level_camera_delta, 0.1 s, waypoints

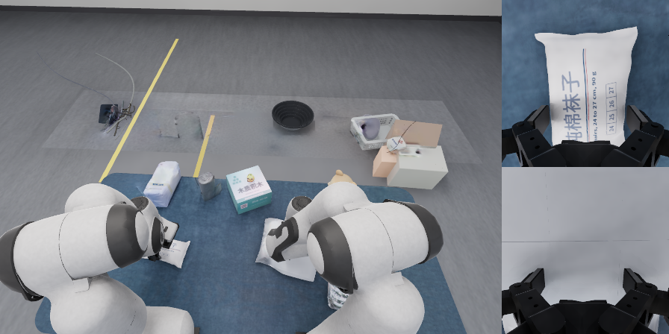R 163 1044 433, 0 100 0, -35 0 -94, 85. L -347 1033 424, 0 100 0, -24 0 -97, 85. Camera 1072, 0 78 63, 100 0 0

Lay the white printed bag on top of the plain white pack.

R480505495500498500500 L500518500501497500500
